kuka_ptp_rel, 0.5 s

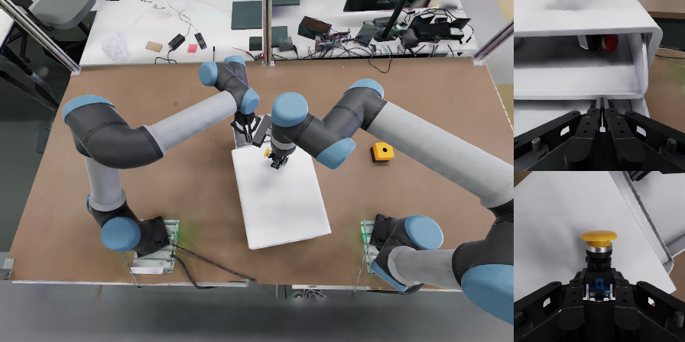R joints -198 -87 91 -94 -90 -16, 236 -51 341, 0 0 -100, 91 -41 0, 27. L joints -161 -55 72 -69 -134 138, 373 68 228, -81 -15 -57, -18 98 0, 1. Camera -43 -1 1033, 32 4 -95, 0 -100 -5

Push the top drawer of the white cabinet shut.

R: GRIP(0.0)
L: PTP_REL {A1 -2.64, A2 -3.41, A3 5.87, A4 -4.68, A5 -1.57, A6 -3.17}
L: GRIP(0.0)
